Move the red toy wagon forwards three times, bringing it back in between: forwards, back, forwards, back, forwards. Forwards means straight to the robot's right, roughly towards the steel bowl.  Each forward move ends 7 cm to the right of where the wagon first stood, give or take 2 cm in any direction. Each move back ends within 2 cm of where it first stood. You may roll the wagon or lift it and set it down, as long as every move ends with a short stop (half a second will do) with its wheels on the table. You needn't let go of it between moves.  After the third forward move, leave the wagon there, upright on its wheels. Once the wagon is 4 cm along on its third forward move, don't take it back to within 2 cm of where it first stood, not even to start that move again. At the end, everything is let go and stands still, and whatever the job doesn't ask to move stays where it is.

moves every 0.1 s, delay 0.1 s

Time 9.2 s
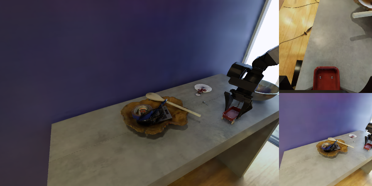C531 R603609373448577463442500581047

hold
R501501502
R502501502
R502501502
R502501502
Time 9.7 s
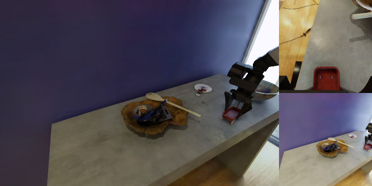C531 R603609373447576463442499582047

R502500502
R502502501
R503504500
R503503500
R503503500
R503503500
R503503500
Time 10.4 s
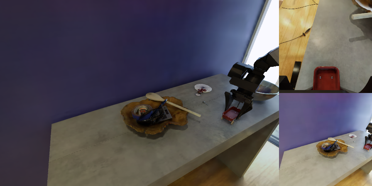C531 R603609373446576464442498582047

R503503500
R503503500
R496493504
R489482509
R476479502500504499500
R463478494499507499500
R467484488497506500500
R462489484498509501500
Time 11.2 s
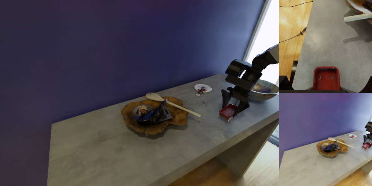C531 R599607374448579467445498584047

R458494488499514503500
R463495494500513504500
R475501492499510504500
R488507491498506502500
R497510490497504501500
